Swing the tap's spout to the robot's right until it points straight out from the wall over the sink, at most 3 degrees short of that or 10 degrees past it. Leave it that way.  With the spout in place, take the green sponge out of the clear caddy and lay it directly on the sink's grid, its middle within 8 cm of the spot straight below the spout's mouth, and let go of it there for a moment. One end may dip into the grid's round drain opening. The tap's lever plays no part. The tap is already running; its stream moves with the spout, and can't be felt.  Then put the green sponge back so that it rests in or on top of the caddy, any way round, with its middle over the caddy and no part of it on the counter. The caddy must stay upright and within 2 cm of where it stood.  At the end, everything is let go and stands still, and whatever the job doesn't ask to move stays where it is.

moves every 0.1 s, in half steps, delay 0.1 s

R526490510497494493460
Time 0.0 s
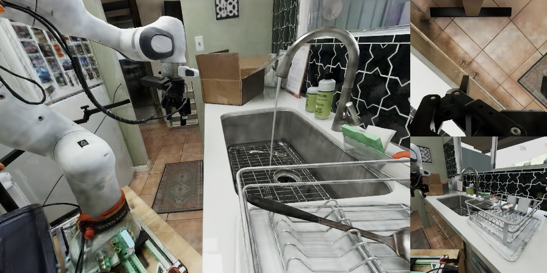C526 R460564421486599493432495573087e389472338

R555480521495488486460
R579472531493482478460
R573474532494484482460
R578474535494482482460
R586472537492480480460
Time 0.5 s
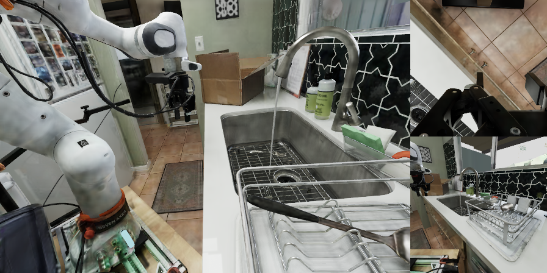C526 R467561424495599491428503569051e392471341

R596466539491478477460
R580472533492482482462
R582470534492482482472
R589470533492480480481
R598464536491478475491
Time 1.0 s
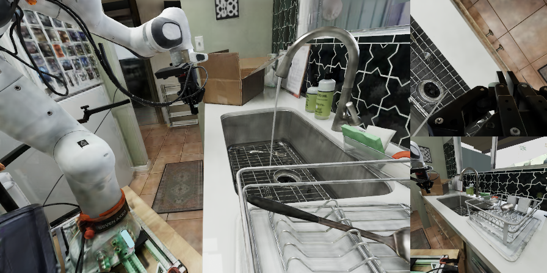C526 R480557429508599487422514561004e397469348

R581470530492482482500
R583470532492482482500
R588468535492480480500
R598464538491478475500
R581470531494482482500
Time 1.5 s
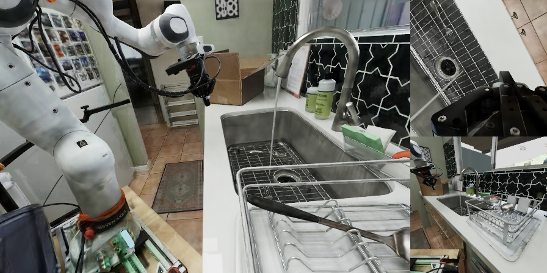C526 R494552435522596485419527551000e402468354

R581470531492482482500
R586466535492482480500
R598462538491480475500
R580470533492482482500
R582470534492482482500
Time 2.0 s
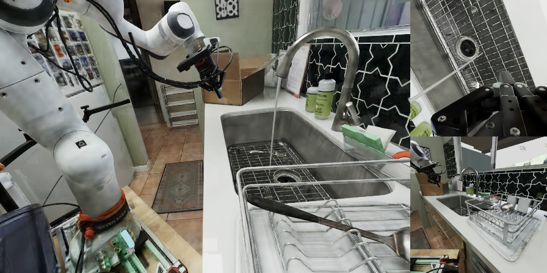C526 R509546441537591484418540541000e408468360

R588466535492480480500
R598462539491478475500
R581468531492482482500
R580468533492482482500
R586466537492480480500
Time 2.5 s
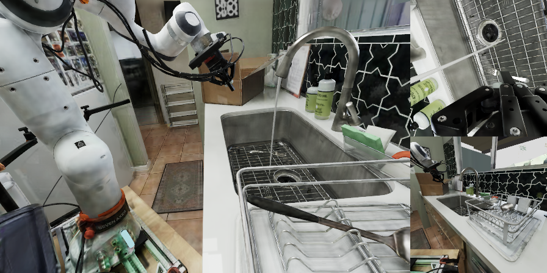C526 R521542445548586485420551532000e412468364

R595460541491478475500
R579468533494482480500
R582468534492482482500
R586466535492480480500
R598460539491478477500
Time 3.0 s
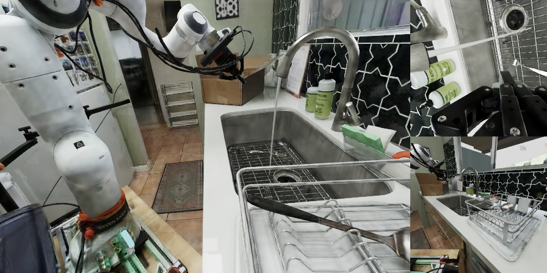C526 R534537451560579487424561522000e418469368

R580468533492482482500
R586470528492482480500
R594470528493480478500
R605468527491478475500
R588474519492482480500
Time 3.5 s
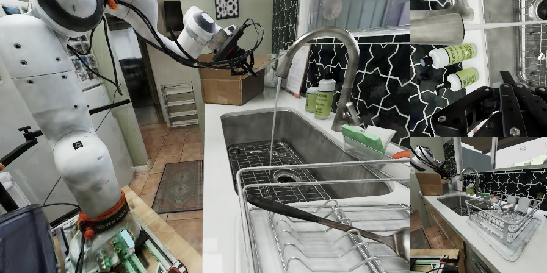C526 R548533456571570492431571511000e424471373

R591478513495488486500
R594482510496492493500
R601480507497494495500
R608484497497494495500
R608490485
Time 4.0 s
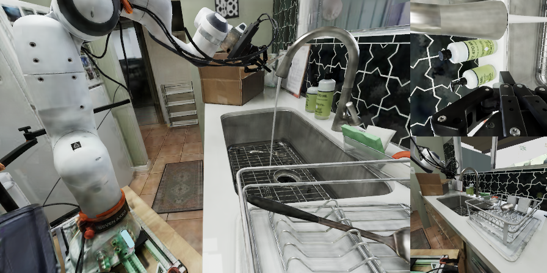C526 R563530457576565494435576506000e431474376

R597494482
R564494464
R534492451
R506488438
R486488429
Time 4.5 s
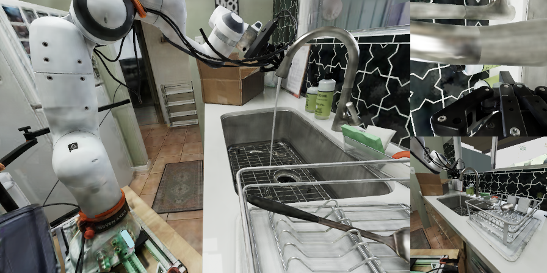C526 R576531450577564493436577505000e437476378

R478490444
R471490442
R471492442
R473496440
R479496450
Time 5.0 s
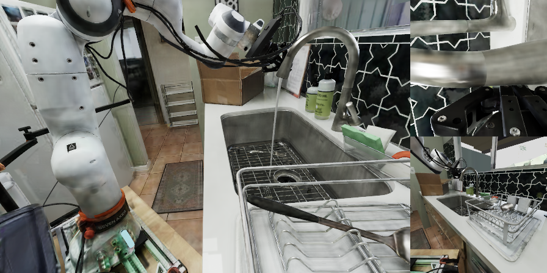C526 R575530441577564494437577505000e433474374

R480496454
R481496460
R482496463
R484496463
R486496464
